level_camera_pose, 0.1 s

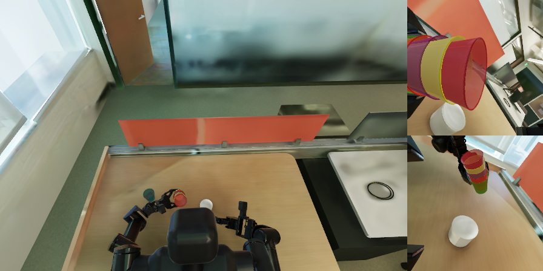R 96 1230 397, -72 53 45, 67 70 24, 107. L -150 1268 552, 86 14 49, 30 63 -72, 76. Camera 1415, 0 77 64, 100 -1 0
R524807349428553545567570524107 L462817388586514549530563428076

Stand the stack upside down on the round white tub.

R520807352421547538557579522107 L466815388590517540517571432063
